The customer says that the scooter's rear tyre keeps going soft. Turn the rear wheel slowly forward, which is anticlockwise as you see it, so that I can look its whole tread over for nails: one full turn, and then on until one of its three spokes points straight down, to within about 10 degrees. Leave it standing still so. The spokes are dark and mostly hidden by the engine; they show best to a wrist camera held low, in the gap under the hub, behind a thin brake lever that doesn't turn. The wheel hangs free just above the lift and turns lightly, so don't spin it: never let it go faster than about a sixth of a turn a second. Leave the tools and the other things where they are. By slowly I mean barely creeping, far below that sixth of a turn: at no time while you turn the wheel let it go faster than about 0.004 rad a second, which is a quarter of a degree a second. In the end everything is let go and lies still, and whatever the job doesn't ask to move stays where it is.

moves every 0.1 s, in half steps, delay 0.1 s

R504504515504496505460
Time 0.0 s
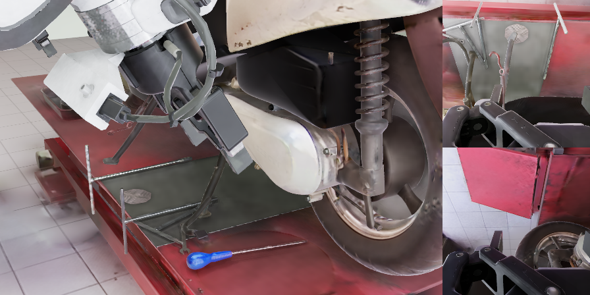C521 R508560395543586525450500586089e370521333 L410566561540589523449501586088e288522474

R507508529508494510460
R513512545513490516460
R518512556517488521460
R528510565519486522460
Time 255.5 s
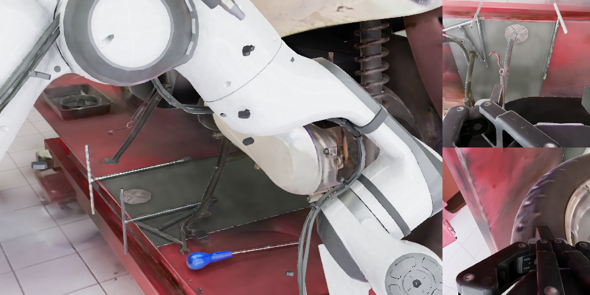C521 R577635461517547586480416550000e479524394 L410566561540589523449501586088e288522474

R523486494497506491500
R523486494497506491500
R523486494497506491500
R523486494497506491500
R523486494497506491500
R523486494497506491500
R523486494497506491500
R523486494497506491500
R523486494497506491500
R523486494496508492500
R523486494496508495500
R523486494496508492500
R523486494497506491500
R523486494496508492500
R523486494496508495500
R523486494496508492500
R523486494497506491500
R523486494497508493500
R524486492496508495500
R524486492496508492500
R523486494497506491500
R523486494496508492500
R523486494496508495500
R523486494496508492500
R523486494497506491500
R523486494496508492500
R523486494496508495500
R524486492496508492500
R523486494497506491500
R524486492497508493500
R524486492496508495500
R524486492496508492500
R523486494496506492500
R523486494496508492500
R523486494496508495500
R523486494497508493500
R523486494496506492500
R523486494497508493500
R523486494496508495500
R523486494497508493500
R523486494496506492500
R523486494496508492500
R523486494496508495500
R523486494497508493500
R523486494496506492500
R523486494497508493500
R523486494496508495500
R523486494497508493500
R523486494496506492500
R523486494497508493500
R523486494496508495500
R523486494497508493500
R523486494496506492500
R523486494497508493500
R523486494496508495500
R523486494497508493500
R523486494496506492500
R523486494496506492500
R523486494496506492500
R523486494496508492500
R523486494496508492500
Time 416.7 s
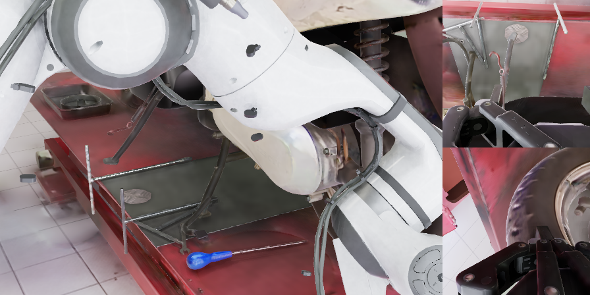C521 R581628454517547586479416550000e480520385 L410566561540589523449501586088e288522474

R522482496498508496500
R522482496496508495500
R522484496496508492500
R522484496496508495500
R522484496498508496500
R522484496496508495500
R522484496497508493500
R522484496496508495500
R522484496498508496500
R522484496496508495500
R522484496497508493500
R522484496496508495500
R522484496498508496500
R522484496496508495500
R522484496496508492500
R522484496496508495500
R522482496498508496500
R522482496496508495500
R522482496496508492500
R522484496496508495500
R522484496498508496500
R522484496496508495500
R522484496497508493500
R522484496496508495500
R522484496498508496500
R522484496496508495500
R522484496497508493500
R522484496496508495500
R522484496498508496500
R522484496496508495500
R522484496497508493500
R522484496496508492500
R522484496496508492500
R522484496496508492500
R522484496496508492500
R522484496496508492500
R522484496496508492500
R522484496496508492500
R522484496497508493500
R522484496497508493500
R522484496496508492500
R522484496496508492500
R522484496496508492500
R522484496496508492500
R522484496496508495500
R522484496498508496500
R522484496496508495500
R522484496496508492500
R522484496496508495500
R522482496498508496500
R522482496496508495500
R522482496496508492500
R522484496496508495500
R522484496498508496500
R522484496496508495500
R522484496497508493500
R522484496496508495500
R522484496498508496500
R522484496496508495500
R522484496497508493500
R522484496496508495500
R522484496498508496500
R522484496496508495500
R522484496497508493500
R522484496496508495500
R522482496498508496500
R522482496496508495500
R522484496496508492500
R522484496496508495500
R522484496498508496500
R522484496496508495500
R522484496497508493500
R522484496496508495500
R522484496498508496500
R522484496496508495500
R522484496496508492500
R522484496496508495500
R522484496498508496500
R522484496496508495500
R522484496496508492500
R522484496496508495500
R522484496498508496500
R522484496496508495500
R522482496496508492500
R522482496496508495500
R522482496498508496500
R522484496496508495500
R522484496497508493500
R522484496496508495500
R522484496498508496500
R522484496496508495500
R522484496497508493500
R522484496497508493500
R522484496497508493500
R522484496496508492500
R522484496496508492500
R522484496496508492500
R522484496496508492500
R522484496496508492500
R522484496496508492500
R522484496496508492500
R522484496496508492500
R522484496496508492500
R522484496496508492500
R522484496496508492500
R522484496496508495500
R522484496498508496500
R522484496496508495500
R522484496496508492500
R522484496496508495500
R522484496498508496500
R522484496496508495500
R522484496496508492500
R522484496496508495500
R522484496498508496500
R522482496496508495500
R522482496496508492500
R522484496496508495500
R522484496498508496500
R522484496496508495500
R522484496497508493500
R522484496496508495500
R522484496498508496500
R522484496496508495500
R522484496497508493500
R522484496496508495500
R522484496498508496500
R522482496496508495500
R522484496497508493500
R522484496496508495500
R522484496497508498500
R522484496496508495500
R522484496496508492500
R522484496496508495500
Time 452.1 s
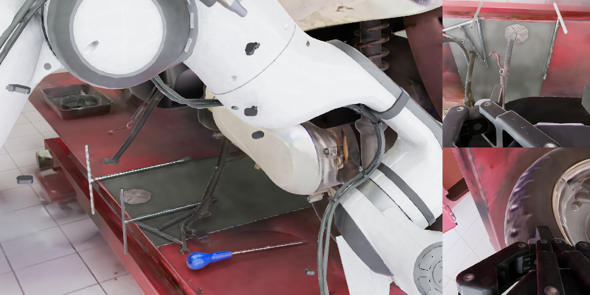C521 R581626453517547586479416550000e480519383 L410566561540589523449501586088e288522474

R521484497498508496500
R521484497496508495500
R521484497497508493500
R521484497496508495500
R521482497498508496500
R521482497496508495500
R521482497497508493500
R521482497496508495500
R521482497498508496500
R521482497496508495500
R521482497497506493500
R521482497496508495500
R521482497498508496500
R521484497496508495500
R521484497497508493500
R523484499496508495500
R523484499498508496500
R523484499496508495500
R523484499497506493500
R521484497496508495500
R521484497498508496500
R523484499496508495500
R523484499497506493500
R521482497496508495500
R521482497498508496500
R521482497496508495500
R521484497496506492500
R521482497496508495500
R521484497498508496500
R521484497496508495500
R523484499497506493500
R523484499496508495500
R523484499498508496500
R523484499496508495500
R523484499497506493500
R521484497497508493500
R521482497498508496500
R521484497497508493500
R521484497497506493500
R523482499497508493500
R521482497498508496500
R521482497497508493500
R521482497496506492500
R521482497496506492500
R521482497496506492500
R523484499497508493500
R523484499497508493500
R523484499497508493500
R523484499497508493500
R523484499497508493500
R523484499497508493500
R523484499497508493500
R523484499497508493500
R523484499497508493500
R523484499497508493500
R523484499497508493500
R523484499496508495500
R523484499498508496500
R523484499496508495500
R523484499497508493500
R523484499497508493500
R523484499498508496500
R523484499497508493500
R523484499497508493500
R523484499497508493500
R523484499498508496500
R523484499497508493500
R523484499497508493500
R523484499497508493500
R523484499498508496500
R523484499497508493500
R523484499497508493500
R523484499497508493500
R523484499498508496500
R523484499497508493500
R523484499497508493500
R523484499497508493500
R523482499498508496500
R523482499497508493500
R523482499497508493500
R523482499497508493500
R521482497498508496500
R523482499497508493500
R523482499497506493500
R523482499497508493500
R521482497498508496500
R521482497497508493500
R521482497497506493500
R521482497497508493500
R523482499498508496500
R521482497497508493500
R522482496497506493500
R522482496497508493500
R522482496498508496500
R521482497497508493500
R523482499497506493500
R521482497497508493500
R523482499498508496500
R523482499497508493500
R521482497497506493500
R521482497497508493500
R522482496498508496500
R521482497497508493500
R521482497497506493500
R521482497497506493500
R521482497497506493500
R523482499497506493500
R523484499497506493500
R523484499497508493500
R523484499497508493500
R523484499497508493500
R523484499497508493500
R523484499497508493500
R523484499497508493500
R523484499497508493500
R523484499497508493500
R523484499497508493500
R523484499497508493500
R523484499498508496500
R523484499497508493500
R523484499497508493500
R523484499497508493500
R523484499498508496500
R523484499497508493500
R523484499497508493500
R523482499497508493500
R523482499498508496500
R523482499497508493500
R523482499497508493500
R523482499497508493500
R523482499498508496500
R523482499497508493500
R523482499497506493500
R523482499497508493500
R523482499498508496500
R523482499497508493500
R523482499497506493500
R523482499497508493500
R523482499498508496500
R523482499497508493500
R521482497497506493500
R523482499497508493500
R521482497498508496500
R523482499497508493500
R523482499497506493500
R521482497497508493500
R522482496498508496500
R524482497497508493500
R523482499497506493500
R521482497497508493500
R523482499498508496500
R522482496497508493500
R522482496497506493500
R524482497497508493500
R524482497498508496500
R523482499497508493500
R523482499497506493500
R523482499497508493500
R523482499498508496500
R523482499497508493500
R521482497496506492500
R523482499497508493500
R523482499498508496500
R523482499497508493500
R523482499497506493500
R523482499497506493500
R523482499497506493500
R523482499497508493500
R523482499497508493500
R523482499497508493500
R523482499497508493500
R523482499497508493500
R523482499497508493500
R523482499497508493500
R523482499497508493500
R523482499497508493500
R523482499497508493500
R523482499497508493500
R523482499497508493500
R523482499498508496500
R523482499497508493500
R523482499497508493500
R523482499497508493500
R523482499498508496500
R523482499497508493500
R523482499497508493500
R523482499497508493500
R523482499498508496500
R523482499497508493500
R523482499497508493500
R524482497497508493500
R524482497498508496500
R524482497497508493500
R524482497497508493500
R524482497497508493500
R524482497498508496500
R522482496497508493500
R522482496496506492500
R522482496497508493500
R524482497498508496500
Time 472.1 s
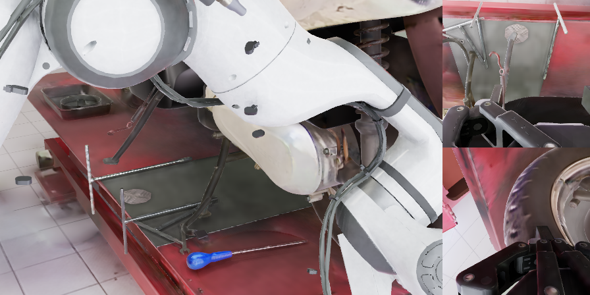C521 R582625452517548586480416550000e480519382 L410566561540589523449501586088e288522474

R523482499497508493500
R523482499497508493500
R523482499497508493500
R523482499498508496500
R523482499497508493500
R523482499497508493500
R523482499497508493500
R524482497498508496500
R524482497497508493500
R523482499496508492500
R524482497497508493500
R524482497498508496500
R524482497497508493500
R524482497496506492500
R524482497497508493500
R524482497498508496500
R523482499497508493500
R523482499497508493500
R523482499497508493500
R523482499498508496500
R523482499497508493500
R523482499497508493500
R524482497497508493500
R524482497498508496500
R524482497497508493500
R524482497497508493500
R524482497496508492500
R524482497496508492500
R524482497496508492500
R524482497497508493500
R523482499497508493500
R523482499497508493500
R523482499497508493500
R523482499497508493500
R523482499497508493500
R523482499497508493500
R523482499497508493500
R523482499497508493500
R523482499497508493500
R523482499497508493500
R523482499498508496500
R523482499497508493500
R524482497497508493500
R524482497497508493500
R523482499498508496500
R523482499497508493500
R523482499498508492500
R524482497497508493500
R524482497498508496500
R524482497497508493500
R524482497498508492500
R524482497497508493500
R524482497498508496500
R524482497497508493500
R524482497497506491500
R524482497497508493500
R524482497498508496500
R524482497497508493500
R524482497497506491500
R524482497497508493500
R524482497499508494500
R524482497497508493500
R524482497497506491500
R524482497497508493500
R522482496496508495500
R524482497497508493500
R524482497497506491500
R524482497497508493500
R524482497498508496500
R524482497497508493500
R524482497497506491500
R524482497497508493500
R524482497499508494500
R524482497497508493500
R524482497497506491500
R524482497497508493500
R522482496496508495500
R522482496497508493500
R522482496497506491500
R524482497497508493500
R524482497498508496500
R524482497497508493500
R524482497497506491500
R524482497497508493500
R524480497496508495500
R524482497497508493500
R524482497497506491500
R523482499497506491500
R523482499497506491500
R523482499497506491500
R523482499497506491500
R523482499497506491500
R523482499497506491500
R523482499497506491500
R523482499497506491500
R523482499497506491500
R523482499497506491500
R523482499497506491500
R523482499497506491500
R523482499497506491500
R523482499497508493500
R523482499498508496500
R523482499497508493500
R524482497497506491500
R524482497497508493500
R523482499498508496500
R523482499497508493500
R523482499497506491500
R524482497497508493500
R524482497498508496500
R524482497497508493500
R524482497497506491500
R524482497497508493500
R524482497497508493500
R524482497497508493500
R524482497497506491500
R524482497497508493500
R524482497497508493500
R524482497497508493500
R524482497497506491500
R524482497497508493500
R524480497496508495500
R524482497497508493500
R524482497497506491500
R523482499497508493500
R523482499498508496500
R523482499497508493500
R523482499497506491500
R523482499497508493500
R523482499498508496500
R523482499497508493500
R524482497497506491500
R524482497497508493500
R524482497499508494500
R524482497497508493500
R523482499497506491500
R523482499497508493500
R524482497496508495500
R524482497497508493500
R524482497497506491500
R524482497497508493500
R524482497496508495500
R524482497497508493500
R524482497497506491500
R523482499497508493500
R523482499498508496500
R523482499497508493500
R524482497497506491500
R524482497497506491500
R524482497497506491500
R523482499497506491500
R523482499497506491500
R523482499497506491500
R523482499497506491500
R523482499497506491500
R523482499497506491500
R523482499497506491500
R523482499497506491500
R523482499497506491500
R523482499497506491500
R523482499497506491500
R523482499497508493500
R523482499498508496500
R523482499497508493500
R523482499497506491500
R523482499497508493500
R523482499498508496500
R523482499497508493500
R523482499497506491500
R523482499497508493500
R523482499496508495500
R524482497497508493500
R524482497497506491500
R523482499497508493500
R523482499496508495500
R524482497497508493500
R524482497497506491500
R524482497497508493500
R523482499498508496500
R523482499497508493500
R523482499497506491500
R524482497497508493500
R524482497496508495500
R524482497497508493500
R523480499497506491500
R523482499497508493500
R523482499498508496500
R523482499497508493500
R523482499497506491500
R523482499497508493500
R523482499496508495500
R523482499497508493500
R523482499497506491500
R523482499497508493500
R524482497496508495500
R524480497497508493500
R523480499497506491500
R523482499497508493500
R523482499498508496500
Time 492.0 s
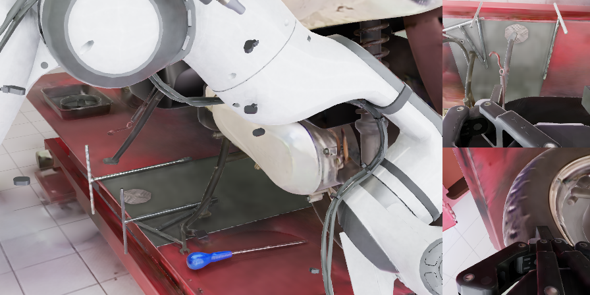C521 R582624451517548586480416550000e480519382 L410566561540589523449501586088e288522474

R523482499497508493500
R523482499497506491500
R523482499497508493500
R523482499498508496500
R523482499497508493500
R523482499497506491500
R523482499497508493500
R523482499496508495500
R523482499497508493500
R523482499497506491500
R523482499497506491500
R523482499497506491500
R523482499497506491500
R523482499497506491500
R523482499497506491500
R523482499497506491500
R523482499497506491500
R523482499497506491500
R523482499497506491500
R523482499497506491500
R523482499497506491500
R523482499497506491500
R523482499497506491500
R523482499497508493500
R523482499498508496500
R523482499497508493500
R523482499497506491500
R523482499497508493500
R523482499496508495500
R523482499497508493500
R523482499497506491500
R523482499497508493500
R523480499496508495500
R523480499497508493500
R523482499497506491500
R523482499497508493500
R523482499498508496500
R523482499497508493500
R523482499497506491500
R523482499497508493500
R523482499496508495500
R523482499497508493500
R523482499497506491500
R523482499497508493500
R523480499498508496500
R523480499497508493500
R523480499497506491500
R523480499497508493500
R523482499496508495500
R523482499497508493500
R523482499497506491500
R523482499497508493500
R523482499498508496500
R523482499497508493500
R523482499497506491500
R523482499497508493500
R523482499496508495500
R523480499497508493500
R523480499497506491500
R523482499497508493500
R523482499496508495500
R523482499497508493500
R523482499497506491500
R523482499497508493500
R523480499498508496500
R523480499497508493500
R523480499497506491500
R523482499497508493500
R523482499496508495500
R523482499497508493500
R523482499497506491500
R523482499497506491500
R523482499497506491500
R523482499497506491500
R523482499497506491500
R523482499497506491500
R523482499497506491500
R523482499497506491500
R523482499497506491500
R523482499497506491500
R523482499497506491500
R523482499497506491500
R523482499497506491500
R523482499497506491500
R523482499497508493500
R523482499498508496500
R523482499497508493500
R523482499497506491500
R523482499497508493500
R523482499496508495500
R523482499497508493500
R523482499497506491500
R523482499497508493500
R523480499496508495500
R523480499497508493500
R523480499497506491500
R523482499497508493500
R523482499498508496500
R523482499497508493500
R523482499497506491500
R523482499497508493500
R523482499498508496500
R523482499497508493500
R523482499497506491500
R523482499497508493500
R523482499496508495500
R523480499497508493500
R523480499497506491500
R523482499497508493500
R523482499498508496500
R523482499497508493500
R523482499497506491500
R523482499497508493500
R523482499496508495500
R523482499497508493500
R523480499497506491500
R523482499497508493500
R523482499496508495500
R523482499497508493500
R523480499497506491500
R523480499497508493500
R523480499498508496500
R523482499497508493500
R523482499497506491500
R523482499497508493500
R523482499497508493500
R523482499497508493500
R523482499497506491500
R523482499497508493500
R523480499497508493500
R523480499497508493500
R523480499497506491500
R523480499497506491500
R523482499497506491500
R523482499497506491500
R523482499497506491500
R523482499497506491500
R523482499497506491500
R523482499497506491500
R523482499497506491500
R523482499497506491500
R523482499497506491500
R523482499497506491500
R523482499497506491500
R523482499497506491500
R523482499497508493500
R523482499498508496500
R523482499497508493500
R523482499497506491500
R523482499497508493500
R523482499498508496500
R523482499497508493500
R523482499497506491500
R523482499497508493500
R523482499496508495500
R523482499497508493500
R523482499497506491500
R523482499497508493500
R523482499498508496500
R523482499497508493500
R523482499497506491500
R523482499497508493500
R523482499497508493500
R523480499497508493500
R523480499497506491500
R523480499497508493500
R523480499497508493500
R523482499497508493500
R523482499497506491500
R523482499497508493500
R523482499496508495500
R523482499497508493500
R523480499497506491500
R523480499497508493500
R523482499498508496500
R523482499497508493500
R523482499497506491500
R523482499497508493500
R523482499496508495500
R523482499497508493500
R523482499497506491500
R523480499497508493500
R523480499496508495500
R523480499497508493500
R523482499497506491500
R523482499497508493500
R523482499498508496500
R523482499497508493500
R523482499497506491500
R523482499497508493500
R523482499498508496500
R523482499497508493500
R523482499497506491500
R523482499497506491500
R523482499497506491500
R523482499497506491500
R523482499497506491500
R523482499497506491500
R523482499497506491500
R523482499497506491500
R523482499497506491500
R523482499497506491500
R523482499497506491500
R523482499497506491500
R523482499497506491500
R523482499497506491500
R523482499497508493500
R523482499498508496500
R523482499497508493500
R523482499497506491500
R523482499497508493500
R523480499497508493500
R523482499497508493500
R523480499497506491500
R523480499497508493500
R523480499497508493500
R523482499497508493500
R523482499497506491500
R523482499497508493500
R523480499499508494500
R523480499497508493500
R523480499497506491500
R523482499497508493500
R523480499496508495500
R523480499497508493500
R523482499497506491500
R523482499497508493500
R523482499498508496500
R523482499497508493500
R523482499497506491500
R523482499497508493500
R523482499498508496500
R523482499497508493500
R523480499497506491500
R523480499497508493500
R523480499497508493500
R523482499497508493500
R523482499497506491500
R523482499497508493500
R523482499498508496500
R523482499497508493500
R523480499497506491500
R523480499497508493500
R523480499497508493500
R523482499497508493500
R523482499497506491500
R523480499497508493500
R523480499499508494500
R523480499497508493500
R523480499497506491500
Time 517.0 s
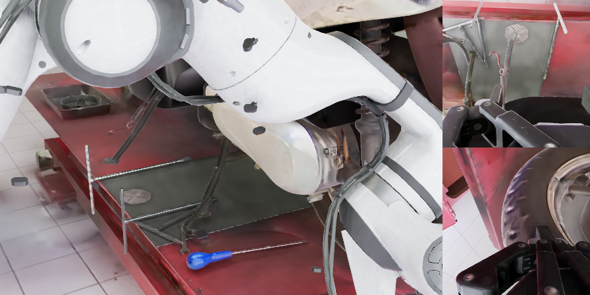C521 R583623451517548586480416550000e480518381 L410566561540589523449501586088e288522474

R523480499497508493500
R523480499496508495500
R523482499497508493500
R523482499497506491500
R523482499497506491500
R523482499497506491500
R523482499497506491500
R523482499497506491500
R523482499497506491500
R523482499497506491500
R523482499497506491500
R523482499497506491500
R523482499497506491500
R523482499497506491500
R523482499497506491500
R523482499497506491500
R523482499497506491500
R523482499497508493500
R523482499498508496500
R523482499497508493500
R523482499497506491500
R523482499497508493500
R523482499498508496500
R523482499497508493500
R523482499497506491500
R523482499497508493500
R523480499497508493500
R523482499497508493500
R523480499497506491500
R523480499497508493500
R523480499497508493500
R523480499497508493500
R523480499497506491500
R523480499497508493500
R523482499498508496500
R523482499497508493500
R523482499497506491500
R523482499497508493500
R523482499498508496500
R523482499497508493500
R523480499497506491500
R523482499497508493500
R523482499497508493500
R523482499497508493500
R523482499497506491500
R523480499497508493500
R523480499499508494500
R523480499497508493500
R523480499497506491500
R523480499497508493500
R523480499497508493500
R523482499497508493500
R523482499497506491500
R523482499497508493500
R523480499498508496500
R523480499497508493500
R523480499497506491500
R523482499497508493500
R523482499497508493500
R523482499497508493500
R523482499497506491500
R523482499497508493500
R523482499499508494500
R523480499497508493500
R523480499497506491500
R523480499497506491500
R523482499497506491500
R523482499497506491500
R523482499497506491500
R523482499497506491500
R523482499497506491500
R523482499497506491500
R523482499497506491500
R523482499497506491500
R523482499497506491500
R523482499497506491500
R523482499497506491500
R523482499497506491500
R523482499497508493500
R523482499498508496500
R523482499497508493500
R523482499497506491500
R523482499497508493500
R523482499498508496500
R523482499497508493500
R523482499497506491500
R523482499497508493500
R523482499497508493500
R523482499497508493500
R523482499497506491500
R523482499497508493500
R523482499497508493500
R523480499497508493500
R523480499497506491500
R523480499497508493500
R523480499498508496500
R523482499497508493500
R523482499497506491500
R523482499497508493500
R523482499497508493500
R523482499497508493500
R523480499497506491500
R523480499497508493500
R523482499497508493500
R523482499497508493500
R523482499497506491500
R523482499497508493500
R523480499499508494500
R523480499497508493500
R523480499497506491500
R523480499497508493500
R523480499496508495500
R523482499497508493500
R523482499497506491500
R523482499497508493500
R523482499498508496500
R523482499497508493500
R523482499497506491500
R523482499497508493500
R523482499498508496500
R523482499497508493500
R523482499497506491500
R523482499497508493500
R523482499499508494500
R523480499497508493500
R523480499497506491500
R523480499497506491500
R523482499497506491500
R523482499497506491500
R522482500497506491500
R522482500497506491500
R522482500497506491500
R522482500497506491500
R522482500497506491500
R522482500497506491500
R522482500497506491500
R522482500497506491500
R522482500497506491500
R522482500497506491500
R522482500497508493500
R522482500498508496500
R522482500497508493500
R523482499497506491500
R522482500497508493500
R522482500498508496500
R523482499497508493500
R522482500497506491500
R523482499497508493500
R523482499499508494500
R523482499497508493500
R523482499497506491500
R523482499497508493500
R523482499497508493500
R523482499497508493500
R523480499497506491500
R523480499497508493500
R523482499497508493500
R523482499497508493500
R523482499497506491500
R523482499497508493500
R523482499498508496500
R523480499497508493500
R523480499497506491500
R523480499497508493500
R523480499497508493500
R523482499497508493500
R523482499497506491500
R523482499497508493500
R523482499498508496500
R523482499497508493500
R523480499497506491500
R523480499497508493500
R523480499497508493500
R523482499497508493500
R523482499497506491500
R523482499497508493500
R523480499499508494500
R523480499497508493500
R523480499497506491500
R523480499497508493500
R523480499496508495500
R523482499497508493500
R522482500497506491500
R522482500497508493500
R522482500498508496500
R522482500497508493500
R522482500497506491500
R523482499497506491500
R522482500497506491500
R522482500497506491500
R522482500497506491500
R522482500497506491500
R522482500497506491500
R522482500497506491500
R523482499497506491500
R522482500497506491500
R522482500497506491500
R523482499497506491500
R522482500497506491500
R522482500497506491500
R522482500497508493500
R522482500498508496500
R523482499497508493500
R523482499497506491500
R523480499497508493500
R523480499499508494500
R523480499497508493500
R523480499497506491500
R523480499497508493500
R523480499496508495500
R522482500497508493500
R522482500497506491500
R522482500497508493500
R522482500498508496500
R522482500497508493500
R522482500497506491500
R522482500497508493500
R523482499498508496500
R523482499497508493500
R522480500497506491500
R522480500497508493500
R523482499499508494500
R523482499497508493500
R523480499497506491500
R523480499497508493500
R523480499497508493500
R522482500497508493500
R522482500497506491500
R522482500497508493500
R522480500498508496500
R522480500497508493500
R523480499497506491500
R523480499497508493500
R523480499497508493500
R522482500497508493500
R522482500497506491500
R522482500497508493500
R523480499499508494500
R523480499497508493500
R522480500497506491500
R522480500497508493500
R522480500497508493500
R523480499497508493500
R523480499497506491500
R523480499497508493500
R522480500499508494500
R522482500497508493500
R522482500497506491500
R522482500497506491500
R522482500497506491500
R522482500497506491500
R522482500497506491500
R522482500497506491500
R522482500497506491500
R522482500497506491500
R522482500497506491500
R522482500497506491500
R522482500497506491500
R522482500497506491500
R522482500497506491500
R522482500497506491500
R522480500497508493500
R522480500498508496500
R522480500497508493500
R522480500497506491500
R522480500497508493500
R522480500497508493500
R522480500497508493500
R522480500497506491500
R523480499497508493500
R523480499497508493500
R523480499497508493500
R523480499497506491500
R523480499497508493500
R522480500499508494500
R522480500497508493500
R522480500497506491500
R522480500497508493500
R522480500498508496500
R522480500497508493500
R522480500497506491500
R522480500497508493500
R522480500497508493500
R522480500497508493500
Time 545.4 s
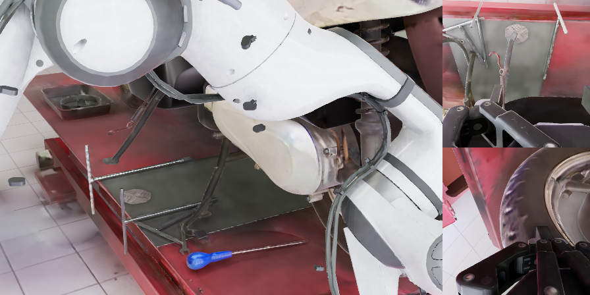C521 R583621450517548586480416551000e479517380 L410566561540589523449501586088e288522474

R523480499497506491500
R523480499497508493500
R522480500499508494500
R522480500497508493500
R522480500497506491500
R522480500497508493500
R522480500498508496500
R522480500497508493500
R522480500497506491500
R522480500497508493500
R522480500497508493500
R522480500497508493500
R522480500497506491500
R522480500497508493500
R523480499497508493500
R522480500497508493500
R522480500497506491500
R522480500497508493500
R523480499499508494500
R523480499497508493500
R523480499497506491500
R523480499497508493500
R522480500497508493500
R522480500497508493500
R522480500497506491500
R522480500497506491500
R522480500497506491500
R522480500497506491500
R522482500497506491500
R522482500497506491500
R522482500497506491500
R522482500497506491500
R522482500497506491500
R522482500497506491500
R522482500497506491500
R522482500497506491500
R522482500497506491500
R522482500497506491500
R522482500497508493500
R522482500498508496500
R522482500497508493500
R522482500497506491500
R522482500497508493500
R522480500498508496500
R522480500497508493500
R522480500497506491500
R522480500497508493500
R522480500499508494500
R522480500497508493500
R522480500497506491500
R522480500497508493500
R522480500499508494500
R522480500497508493500
R522480500497506491500
R522480500497508493500
R522480500499508494500
R522480500497508493500
R522480500497506491500
R522480500497508493500
R522480500496508495500
R522480500497508493500
R522480500497506491500
R522480500497508493500
R522480500498508496500
R522480500497508493500
R522480500497506491500
R522480500497508493500
R522480500499508494500
R522480500497508493500
R522480500497506491500
R522480500497508493500
R522480500499508494500
R522480500497508493500
R522480500497506491500
R522480500497508493500
R522480500499508494500
R522480500497508493500
R522480500497506491500
R522480500497508493500
R522480500498508496500
R522480500497508493500
R522480500497506491500
R522480500497508493500
R522480500497508493500
R522480500497508493500
R522480500497506491500
R522480500497506491500
R522480500497506491500
R522480500497506491500
R522480500497506491500
R522480500497506491500
R522480500497506491500
R522482500497506491500
R522482500497506491500
R522482500497506491500
R522482500497506491500
R522482500497506491500
R522482500497506491500
R522482500497506491500
R522482500497508493500
R522482500498508496500
R522482500497508493500
R522482500497506491500
R522482500497508493500
R522480500499508494500
R522482500497508493500
R522482500497506491500
R522480500497508493500
R522480500498508496500
R522480500497508493500
R522480500497506491500
R522480500497508493500
R522480500499508494500
R522480500497508493500
R522480500497506491500
R522480500497508493500
R522480500499508494500
R522480500497508493500
R522480500497506491500
R522480500497508493500
R522480500499508494500
R522480500497508493500
R522480500497506491500
R522480500497508493500
R522480500499508494500
R522480500497508493500
R522480500497506491500
R522480500497508493500
R522480500497508493500
R522480500497508493500
R522480500497506491500
R522480500497508493500
R522480500498508496500
R522480500497508493500
R522480500497506491500
R522480500497508493500
R522480500497508493500
R522480500497508493500
R522480500497506491500
R522480500497508493500
R522480500497508493500
R522480500497508493500
R522480500497506491500
R522480500497508493500
R522480500497508493500
R522480500497508493500
R522480500497506491500
R522480500497506491500
R522480500497506491500
R522480500497506491500
R522480500497506491500
R522480500497506491500
R522480500497506491500
R522482500498506492500
R522482500498506492500
R522482500498506492500
R522482500498506492500
R522482500497506491500
R522482500497506491500
R522482500497506491500
R522482500497508493500
R522482500498508496500
R522482500497508493500
R522482500497506491500
R522482500497508493500
R522482500498508496500
R522480500497508493500
R522480500497506491500
R522480500497508493500
R522480500498508496500
R522480500497508493500
R522480500497506491500
R522480500497508493500
R522480500499508494500
R522480500497508493500
R522480500497506491500
R522480500497508493500
R522480500499508494500
R522480500497508493500
R522480500497506491500
R522480500497508493500
R522480500499508494500
R522480500497508493500
R522480500497506491500
R522480500497508493500
R522480500499508494500
R522480500497508493500
R522480500497506491500
R522480500497508493500
R522480500499508494500
R522480500497508493500
R522480500497506491500
R522480500497508493500
R522480500499508494500
R522480500497508493500
R522480500497506491500
R522480500497508493500
R522480500498508496500
R522480500497508493500
R522480500497506491500
R522480500497508493500
R522480500497508493500
R522480500497508493500
R522480500497506491500
R522480500497508493500
R522480500497508493500
R522480500497508493500
R522480500497506491500
R522480500497506491500
R522480500497506491500
R522480500497506491500
R522480500497506491500
R522480500497506491500
R522480500497506491500
R522482500497506491500
R522482500498506492500
R522482500498506492500
R522482500498506492500
R522482500498506492500
R522482500497506491500
R522482500497506491500
R522482500497508493500
R522482500498508496500
R522482500497508493500
R522482500497506491500
R522482500497508493500
R522482500498508496500
R522482500497508493500
R522482500497506491500
R522482500497508493500
R522480500499508494500
R522480500497508493500
R522480500497506491500
R522480500497508493500
R522480500499508494500
R522480500497508493500
R522480500497506491500
R522480500497508493500
R522480500498508496500
R522480500497508493500
R522480500497506491500
R522480500497508493500
R522480500497508493500
R522480500497508493500
R522480500497506491500
R522480500497508493500
R522480500499508494500
R522480500497508493500
R522480500497506491500
R522480500497508493500
R522480500499508494500
R522480500497508493500
R522480500497506491500
R522480500497508493500
R522480500499508494500
R522480500497508493500
R522480500497506491500
R522480500497508493500
R522480500499508494500
R522480500497508493500
R522480500497506491500
R522480500497508493500
R522480500498508496500
R522480500497508493500
R522480500497506491500
R522480500497508493500
R522480500497508493500
R522480500497508493500
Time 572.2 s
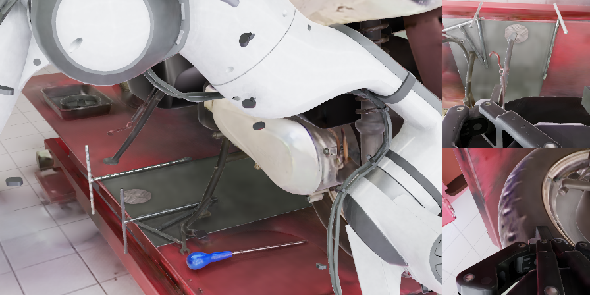C521 R584620449517548586480416551000e479517379 L410566561540589523449501586088e288522474

R522480500497506491500
R522480500497506491500
R522480500497506491500
R522480500497506491500
R522480500497506491500
R522480500497506491500
R522482500497506491500
R522482500497506491500
R522482500498506492500
R522482500497506491500
R522482500497506491500
R522482500497506491500
R522482500497506491500
R522482500497506491500
R522482500497508493500
R522482500498508496500
R522482500497508493500
R522482500497506491500
R522482500497508493500
R522482500498508496500
R522482500497508493500
R522482500497506491500
R522480500497508493500
R522480500499508494500
R522480500497508493500
R522480500497506491500
R522480500497508493500
R522480500499508494500
R522480500497508493500
R522480500497506491500
R522480500497508493500
R522480500499508494500
R522480500497508493500
R522480500497506491500
R522480500497508493500
R522480500499508494500
R522480500497508493500
R522480500497506491500
R522480500497508493500
R522480500498508496500
R522480500497508493500
R522480500497506491500
R522480500497508493500
R522480500497508493500
R522480500497508493500
R522480500497506491500
R522480500497508493500
R522480500499508494500
R522480500497508493500
R522480500497506491500
R522480500497508493500
R522480500499508494500
R522480500497508493500
R522480500497506491500
R522480500497508493500
R522480500499508494500
R522480500497508493500
R522480500497506491500
R522480500497508493500
R522480500498508496500
R522480500497508493500
R522480500497506491500
R522480500497506491500
R522480500497506491500
R522480500497506491500
R522480500497506491500
R522482500497506491500
R522482500497506491500
R522482500497506491500
R522482500497506491500
R522482500497506491500
R522482500497506491500
R522482500497506491500
R522482500497506491500
R522482500497506491500
R522482500497508493500
R522482500498508496500
R522482500497508493500
R522482500497506491500
R522482500497508493500
R522482500499508494500
R522480500497508493500
R522480500497506491500
R522482500497508493500
R522480500499508494500
R522480500497508493500
R522480500497506491500
R522480500497508493500
R522480500498508496500
R522480500497508493500
R522480500497506491500
R522480500497508493500
R522480500497508493500
R522480500497508493500
R522480500497506491500
R522480500497508493500
R522480500499508494500
R522480500497508493500
R522480500497506491500
R522480500497508493500
R522480500499508494500
R522480500497508493500
R522480500497506491500
R522480500497508493500
R522480500499508494500
R522480500497508493500
R522480500497506491500
R522480500497508493500
R522480500499508494500
R522480500497508493500
R522480500497506491500
R522480500497508493500
R522480500498508496500
R522480500497508493500
R522480500497506491500
R522480500497508493500
R522480500497508493500
R522480500497508493500
R522480500497506491500
R522480500497508493500
R522480500499508494500
R522480500497508493500
R522480500497506491500
R522480500497506491500
R522480500497506491500
R522480500497506491500
R522482500497506491500
R521482502497506491500
R521482502497506491500
R521482502497506491500
R521482502497506491500
R521482502497506491500
R521482502497506491500
R521482502497506491500
R521482502497506491500
R521482502497506491500
R521482502497508493500
R521482502498508496500
R521482502497508493500
R522482500497506491500
R522482500497508493500
R522482500499508494500
R522482500497508493500
R522482500497506491500
R522480500497508493500
R522480500498508496500
R522480500497508493500
R522480500497506491500
R522480500497508493500
R522480500499508494500
R522480500497508493500
R522480500497506491500
R522480500497508493500
R522480500499508494500
R522480500497508493500
R522480500497506491500
R522480500497508493500
R522480500499508494500
R522480500497508493500
R522480500497506491500
R522480500497508493500
R522480500499508494500
R522480500497508493500
R522480500497506491500
R522480500497508493500
R522480500499508494500
R522480500497508493500
R522480500497506491500
R522480500497508493500
R522480500498508496500
R522480500497508493500
R522480500497506491500
R522480500497508493500
R522480500497508493500
R522480500497508493500
R522480500497506491500
R522480500497508493500
R522480500499508494500
R522480500497508493500
R522480500497506491500
R522480500497508493500
R522480500499508494500
R522480500497508493500
R522480500497506491500
R522480500497506491500
R522480500497506491500
R521480502497506491500
R521482502497506491500
R521482502497506491500
R521482502497506491500
R521482502497506491500
R521482502497506491500
R521482502497506491500
R521482502497506491500
R521482502497506491500
R521482502497506491500
R521482502497506491500
R521482502497508493500
R521482502498508496500
R521482502497508493500
R521482502497506491500
R521482502497508493500
R521480502498508496500
R521480502497508493500
R521480502497506491500
R521480502497508493500
R521480502499508494500
R521480502497508493500
R522480500497506491500
R522480500497508493500
R522480500499508494500
R521480502497508493500
R521480502497506491500
R522480500497508493500
R521480502499508494500
R522480500497508493500
R522480500497506491500
R522480500497508493500
R522480500499508494500
R522480500497508493500
R522480500497506491500
R521480502497508493500
R522480500499508494500
R522480500497508493500
R522480500497506491500
R522480500497508493500
R522480500499508494500
R522480500497508493500
R522480500497506491500
R521480502497508493500
R521480502498508496500
R522480500497508493500
R522480500497506491500
R522480500497508493500
R522480500497508493500
R522480500497508493500
R521480502497506491500
R522480500497508493500
R522480500499508494500
R522480500497508493500
R522480500497506491500
R522480500497508493500
R522480500497508493500
R522480500497508493500
R522480500497506491500
R522480500497506491500
R522480500497506491500
R521480502497506491500
R521480502497506491500
R521480502497506491500
R521480502497506491500
R521482502497506491500
R521482502498506492500
R521482502498506492500
R521482502498506492500
R521482502497506491500
R521482502497506491500
R521482502497506491500
R521482502497508493500
R521480502498508496500
R521480502497508493500
R521480502497506491500
R521480502497508493500
R521480502498508496500
R521480502497508493500
R521480502497506491500
R521480502497508493500
R521480502499508494500
R521480502497508493500
R521480502497506491500
R521480502497508493500
R521480502497508493500
R521480502497508493500
R521480502497506491500
R521480502497508493500
R521480502499508494500
R521480502497508493500
R521480502497506491500
R522480500497508493500
